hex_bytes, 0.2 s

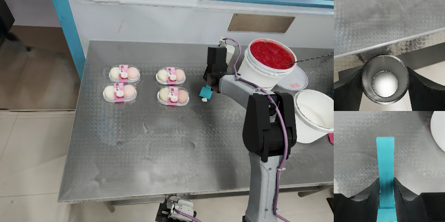R 271 609 628, 33 49 81, 92 0 -38, 20. L 105 732 128, 18 30 94, 98 2 -20, 59. Camera 698, 9 82 57, 99 -11 0

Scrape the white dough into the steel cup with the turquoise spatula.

7308096CA7D87A081EFFF8008008008008008008A0
